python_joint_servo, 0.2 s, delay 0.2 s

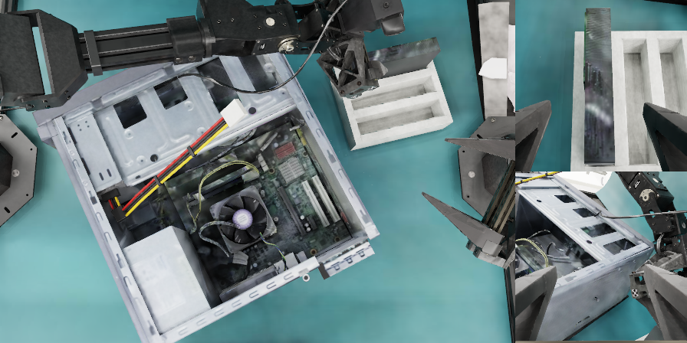R joints 70 -37 64 95 -92 -83, -45 -232 279, 39 92 -6, 87 -35 34, 63. L joints 15 39 -26 -3 28 4, 172 -195 142, 18 -74 -65, -97 -22 -1, 62. Camera -141 -4 795, 18 -1 -98, 0 -100 1
right.servo_j([1.229, -0.642, 1.111, 1.662, -1.612, -1.446])
right.gripper.move(0.063)
left.servo_j([0.262, 0.680, -0.459, -0.055, 0.486, 0.076])
left.gripper.move(0.062)

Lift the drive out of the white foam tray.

left.servo_j([0.262, 0.684, -0.480, -0.067, 0.474, 0.072])
left.gripper.move(0.063)
